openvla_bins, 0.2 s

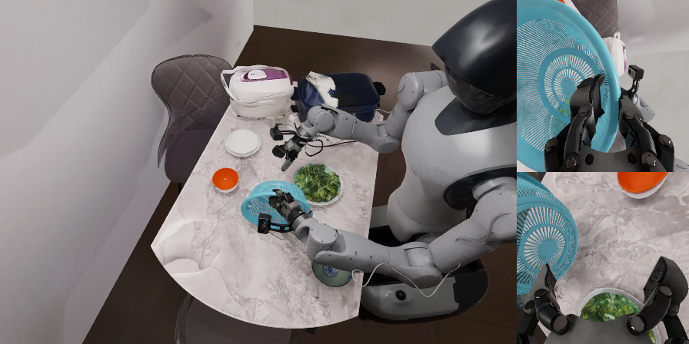R 78 -35 1238, -66 71 26, -20 -50 84, 121. L 59 72 1041, -49 -54 68, 4 -80 -61, 10. Camera 1158, 0 -58 -81

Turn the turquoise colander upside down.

126 130 128 119 132 127 255 129 135 127 158 126 123 0
